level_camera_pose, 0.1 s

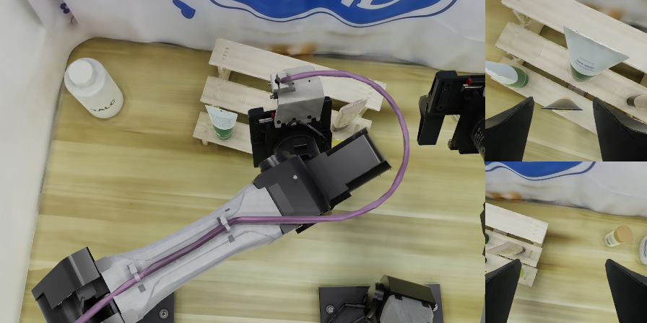R 275 607 205, -2 56 83, 100 -1 3, 87. L 59 736 206, -15 57 81, 99 2 17, 61. Camera 905, 0 98 20, 100 0 0
R569652301498556583600499503087 L515684302485557581599502517061

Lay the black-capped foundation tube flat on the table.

L515684302485557581599502517059
